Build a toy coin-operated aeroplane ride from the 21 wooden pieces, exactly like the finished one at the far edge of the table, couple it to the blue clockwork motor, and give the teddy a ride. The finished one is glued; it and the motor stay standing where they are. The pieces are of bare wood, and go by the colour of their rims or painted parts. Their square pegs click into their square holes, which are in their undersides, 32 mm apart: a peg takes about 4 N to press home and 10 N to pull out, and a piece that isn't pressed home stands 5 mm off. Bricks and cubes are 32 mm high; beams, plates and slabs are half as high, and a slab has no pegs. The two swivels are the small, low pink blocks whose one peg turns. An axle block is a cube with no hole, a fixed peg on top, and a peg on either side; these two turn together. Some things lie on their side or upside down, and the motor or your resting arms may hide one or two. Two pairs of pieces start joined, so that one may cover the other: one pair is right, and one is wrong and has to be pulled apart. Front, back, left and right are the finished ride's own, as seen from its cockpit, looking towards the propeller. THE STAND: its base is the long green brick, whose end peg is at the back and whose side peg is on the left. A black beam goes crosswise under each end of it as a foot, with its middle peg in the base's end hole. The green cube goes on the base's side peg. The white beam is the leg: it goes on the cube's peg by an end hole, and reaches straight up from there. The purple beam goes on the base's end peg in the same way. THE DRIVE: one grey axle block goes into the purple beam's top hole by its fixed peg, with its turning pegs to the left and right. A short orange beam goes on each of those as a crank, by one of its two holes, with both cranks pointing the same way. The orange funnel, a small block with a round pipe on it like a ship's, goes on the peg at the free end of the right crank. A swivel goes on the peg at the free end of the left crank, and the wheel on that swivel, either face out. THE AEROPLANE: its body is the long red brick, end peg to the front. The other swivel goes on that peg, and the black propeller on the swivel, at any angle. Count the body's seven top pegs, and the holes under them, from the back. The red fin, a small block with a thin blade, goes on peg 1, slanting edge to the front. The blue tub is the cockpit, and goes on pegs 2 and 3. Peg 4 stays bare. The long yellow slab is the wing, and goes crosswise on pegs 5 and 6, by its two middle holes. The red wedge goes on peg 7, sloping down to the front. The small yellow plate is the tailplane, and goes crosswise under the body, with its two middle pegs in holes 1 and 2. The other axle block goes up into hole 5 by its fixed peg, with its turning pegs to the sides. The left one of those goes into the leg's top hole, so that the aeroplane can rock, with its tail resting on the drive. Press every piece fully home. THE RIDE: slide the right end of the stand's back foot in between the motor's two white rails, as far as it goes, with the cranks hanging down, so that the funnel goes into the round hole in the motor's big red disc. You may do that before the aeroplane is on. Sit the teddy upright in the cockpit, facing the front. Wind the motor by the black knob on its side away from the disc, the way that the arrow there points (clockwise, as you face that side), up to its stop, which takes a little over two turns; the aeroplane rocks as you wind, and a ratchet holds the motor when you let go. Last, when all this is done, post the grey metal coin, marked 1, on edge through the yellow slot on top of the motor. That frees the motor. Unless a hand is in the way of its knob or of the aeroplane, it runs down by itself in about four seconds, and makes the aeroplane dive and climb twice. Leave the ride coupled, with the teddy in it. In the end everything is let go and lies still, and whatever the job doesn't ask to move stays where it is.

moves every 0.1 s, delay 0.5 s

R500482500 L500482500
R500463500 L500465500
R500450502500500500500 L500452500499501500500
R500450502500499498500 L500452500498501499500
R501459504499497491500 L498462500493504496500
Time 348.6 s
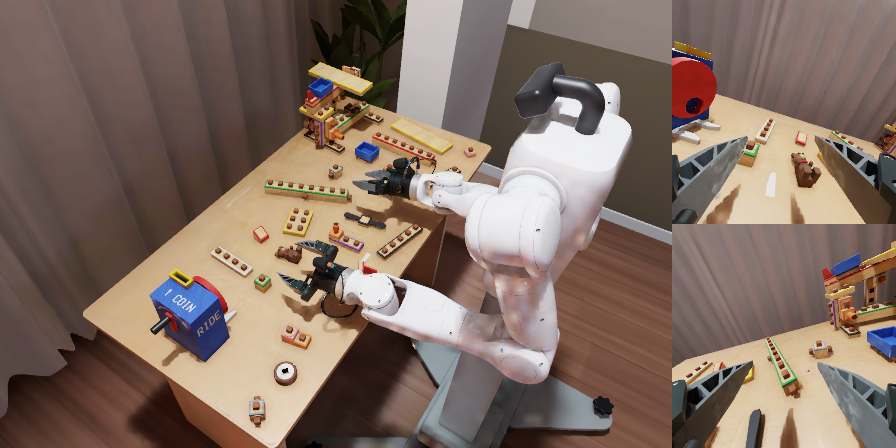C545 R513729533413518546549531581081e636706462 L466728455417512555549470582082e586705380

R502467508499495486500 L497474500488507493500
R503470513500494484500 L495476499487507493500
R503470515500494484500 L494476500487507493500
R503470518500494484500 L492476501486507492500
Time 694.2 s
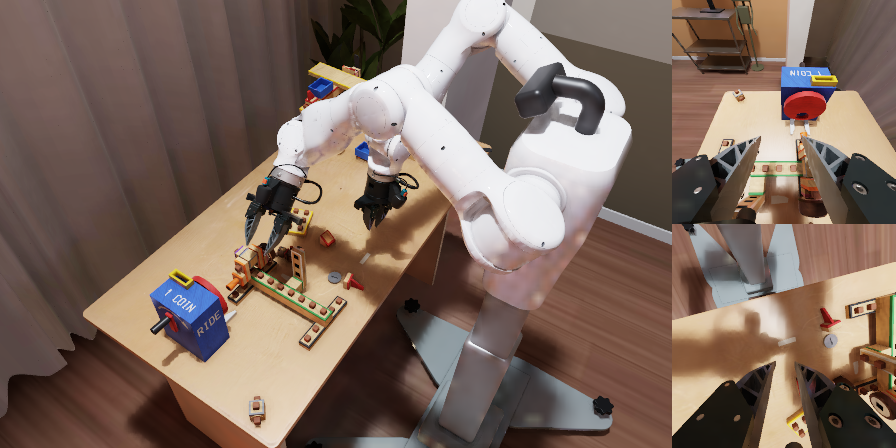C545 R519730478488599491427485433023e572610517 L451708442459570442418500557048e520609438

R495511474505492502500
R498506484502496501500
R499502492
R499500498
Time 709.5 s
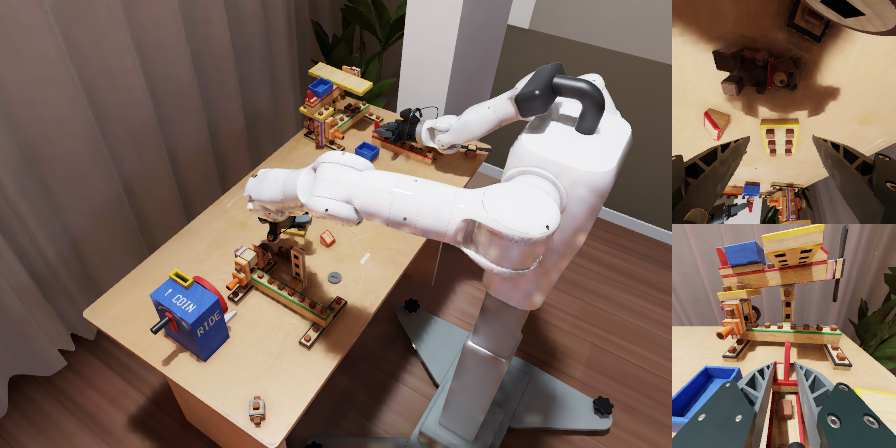C545 R531739608421529554557501582022e629666539 L466741496512587547403499525076e498638416

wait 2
L501509505
L503518510
L506521511
L505519510
L502514508
L502511507
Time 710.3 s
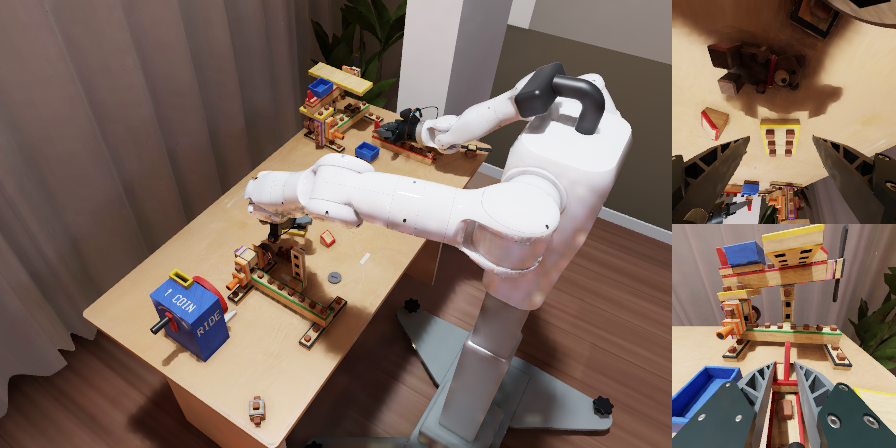C545 R531739608421529554557501582022e629666539 L466742497512587548403499524076e499640416

L502506504
L502503502
L500500501501501500460
L500500501501501500460
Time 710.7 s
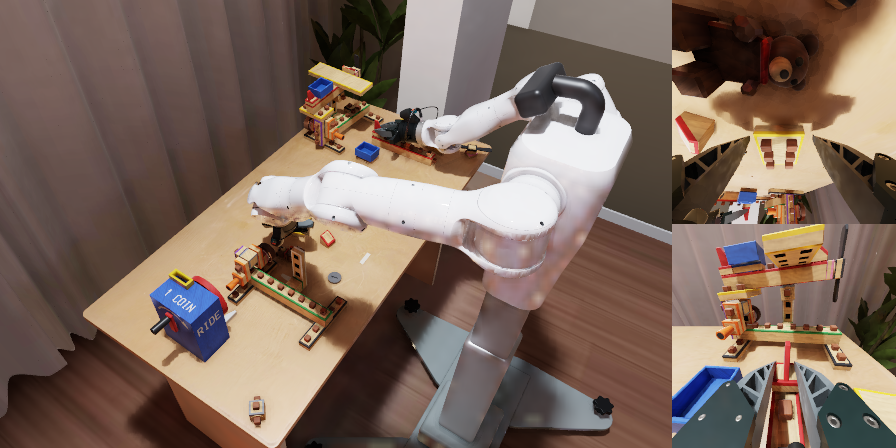C545 R531739608421529554557501582022e629666539 L467748501512587548403500524076e501646420

L500500501500500500460
L501500501500500500460
L501500501500500500460
L500500500500500500460
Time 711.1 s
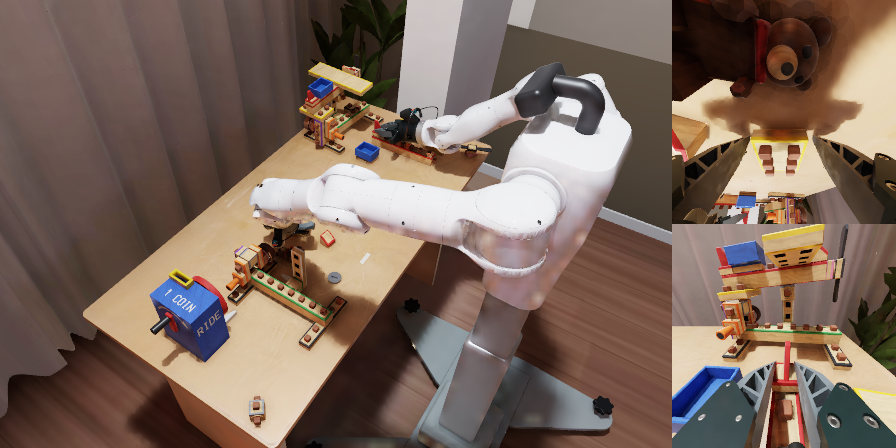C545 R531739608421529554557501582022e629666539 L467751502512587548403500524070e502650422

hold
hold
hold
hold
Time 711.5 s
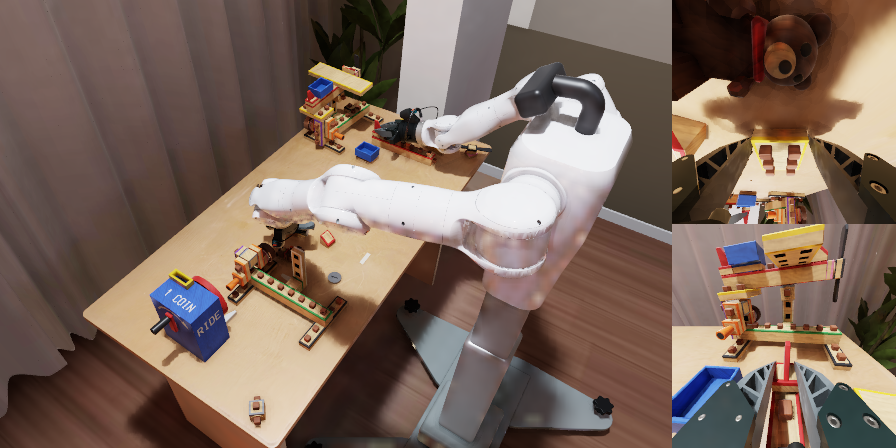C545 R531739608421529554557501582022e629666539 L467751502512587549403500525063e502649422

L501489501
L501478501
L515478511501497500490
L531485520501495500490
L552494528500496499490
L555497531500495500490
L560499533500495499490
L560500532500495499490
L559501532500495499490
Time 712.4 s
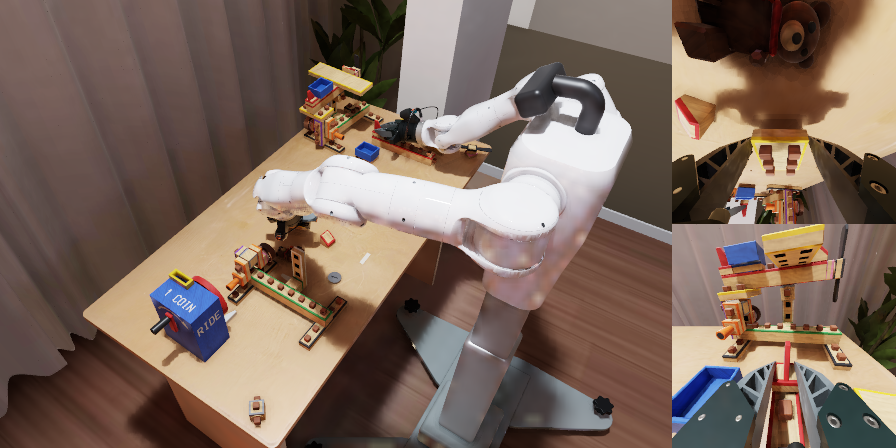C545 R531739608421529554557501582022e629666539 L471746505510587549402499521063e501643421

L559502532500495499490e512512519
L558503531500495499490e514516520
L559503530501495498490
L549505525500496499490
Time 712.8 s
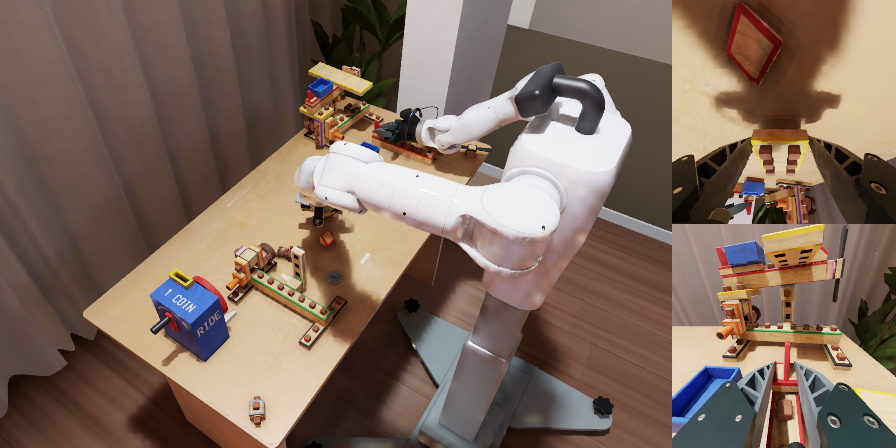C545 R531739608421529554557501582022e629666539 L492745517505587550401499512063e503639425

L540506520500497499490
L523510513
L512514507
L503511502
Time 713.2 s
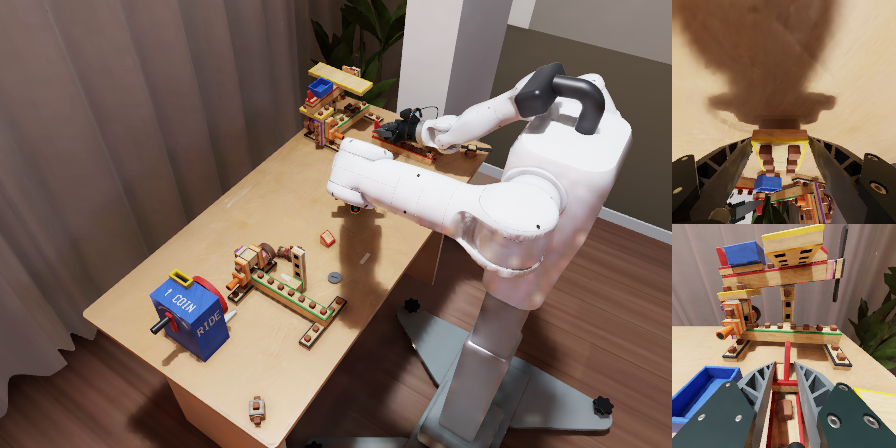C545 R531739608421529554557501582022e629666539 L513746530500587550400498503063e508643433

L500507500
L498504500
L498503500
L498502500500499501514
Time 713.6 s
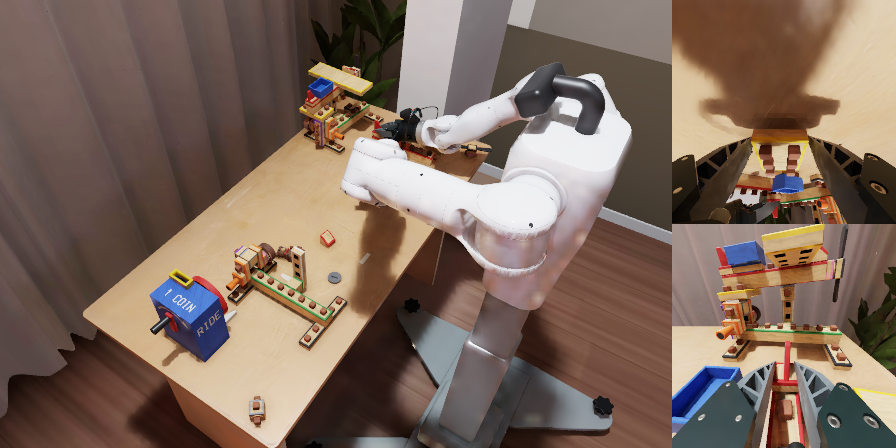C545 R531739608421529554557501582022e629666539 L527749537499586550400500499063e514647440

L499501500500499501514
L500501499500500500512
hold
hold
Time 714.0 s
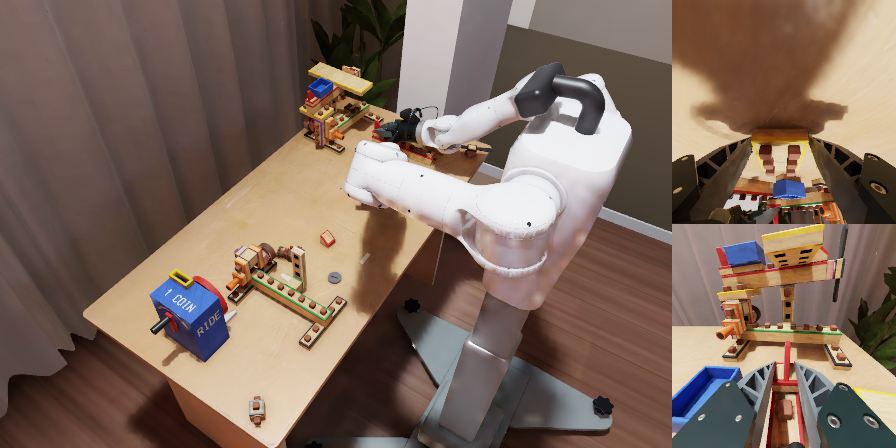C545 R531739608421529554557501582022e629666539 L528751537499586550400500499063e515649441

hold
hold
R507497495 L499491494
R514495490 L500481489
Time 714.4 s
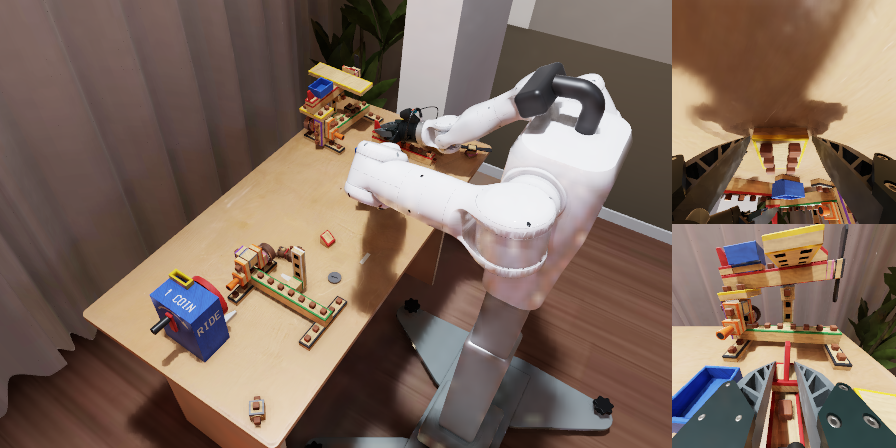C545 R531739608421529554557501582022e629666539 L528751537498586550400499498075e515650441

R517495489497500496500 L494473479499504502500
R516495491495500492500 L489472470499509504500
R514494493492500488500 L476476458498515508500
R513495493489500484500 L469482448497519510500
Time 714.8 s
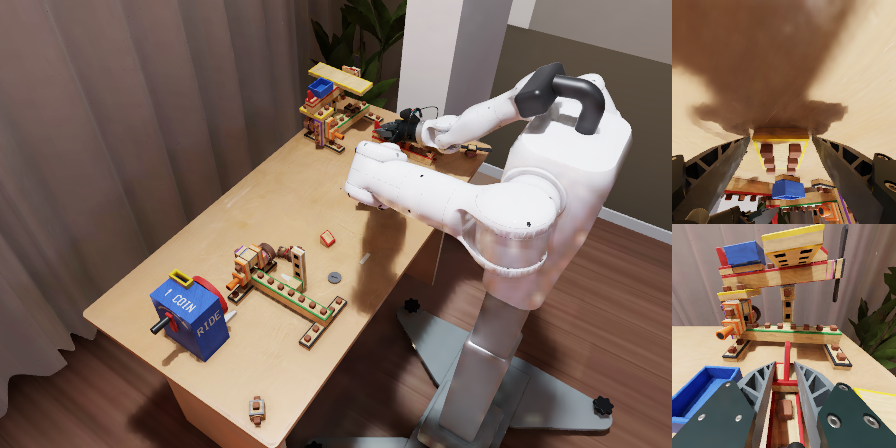C545 R531739608421529554557501582022e629666539 L528751537499586550400499498075e515650441

R509497496489500484527 L464486444496519510500e479468459
R504500498490500486527 L464487444496519510500e484470459
R501502500492501489515 L465488444496519510500
R498501501494500491500 L465488445497519511500
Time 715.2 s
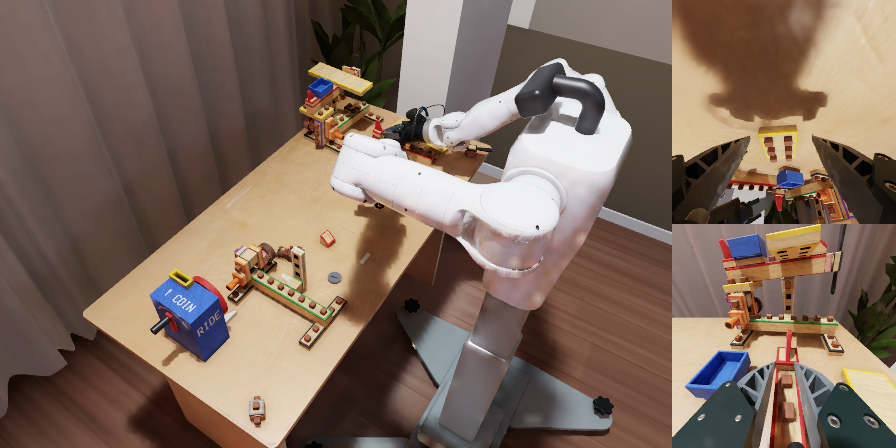C545 R538740603424540552557500582022e637660540 L525742527500587549400495508075e508639433

R497498502497500496500 L465488446497519510500
R495495502 L465488446496519510500
R497496501 L469489455497515509500
R497497501 L475491463498512507500
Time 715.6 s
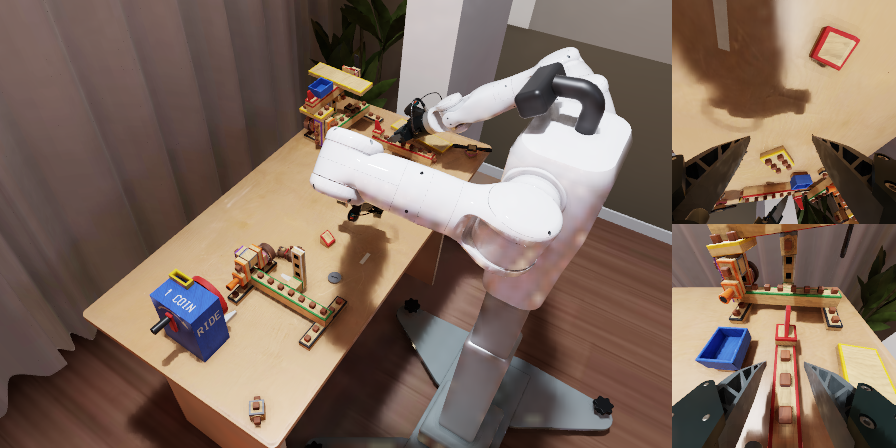C545 R543743600437565543557500582047e640654541 L513737505501590545409483537075e500626418

R497497501 L483493473498509505500
R497497501 L486495479498506504500
R498497500 L493497489499503502500e500498489
R499498500 L496498496e499501493
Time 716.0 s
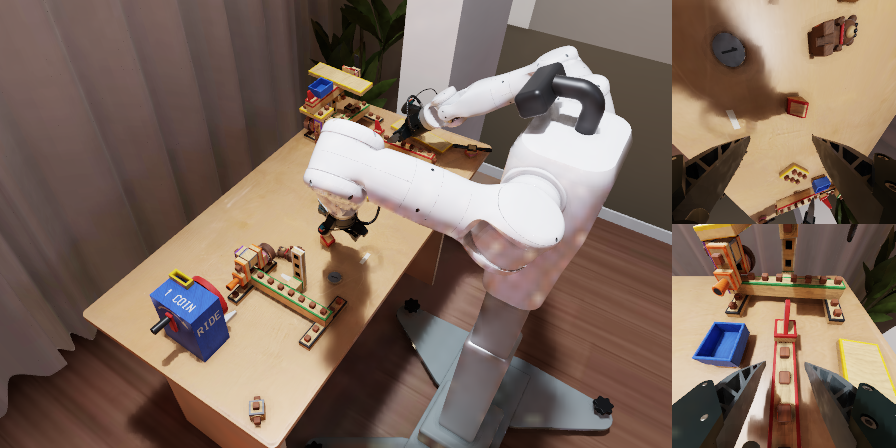C545 R543743601442571540557500582048e638653542 L500733483500591541427473562075e499614405

hold
hold
hold
hold
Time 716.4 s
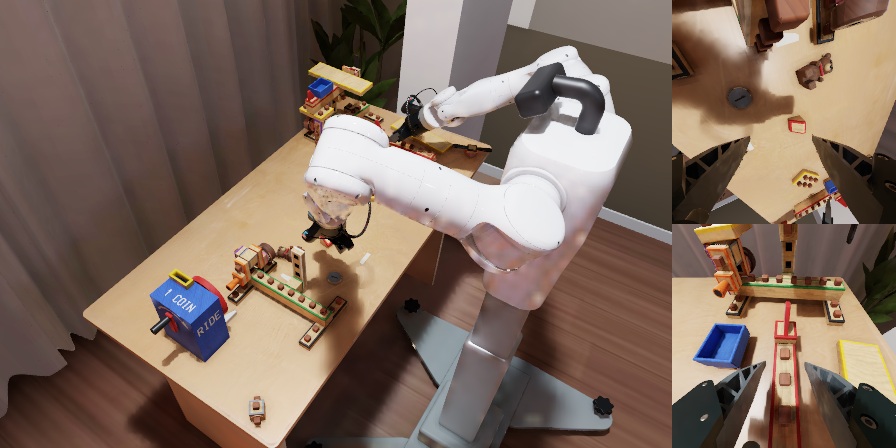C545 R543743601442570540557500582048e638653542 L493731473499592538437470571075e500609399

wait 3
R494507505499500501500
R488513509497499502500
R487516509
R488516508
R490514505
R493511503
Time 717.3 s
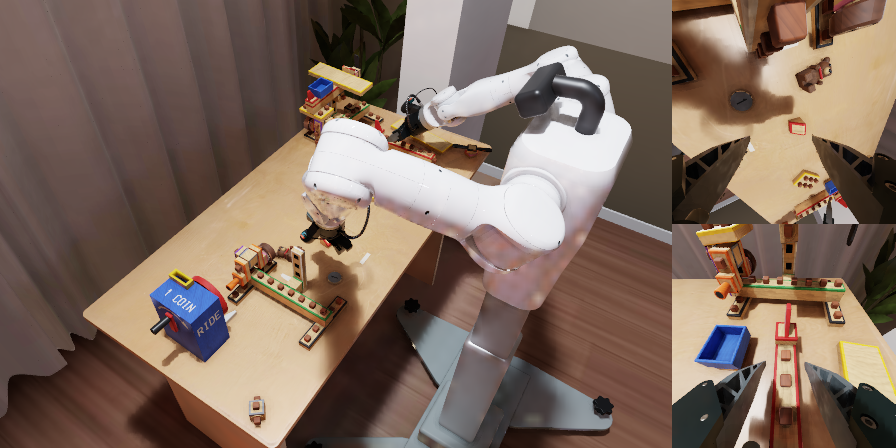C545 R542743601441570540557501582048e637654542 L493730473499592538437470571075e500610398

R497507501
R499505500
R500504499500500499460
R501503499500500499460
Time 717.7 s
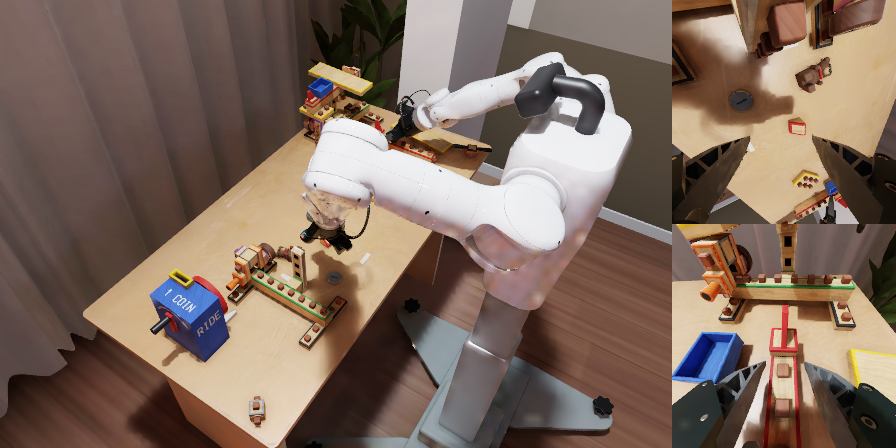C545 R537747605439570538557504582048e631658542 L493730473499592538437470571075e500610398

R501502499500500499465
R502502499500500499470
R502503499500500499470
R501502499500500499470
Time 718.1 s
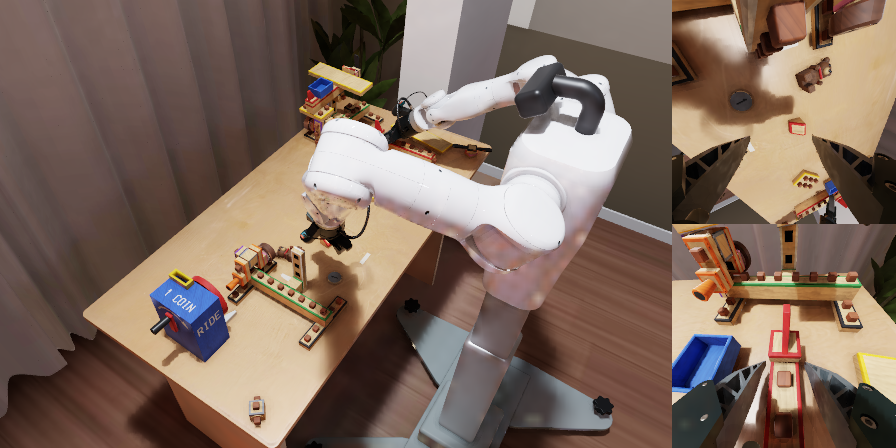C545 R535749606439570538557504582042e628659542 L493730473499592538437470571075e500610398

R501502500
R501502500
R501502499
R501502499
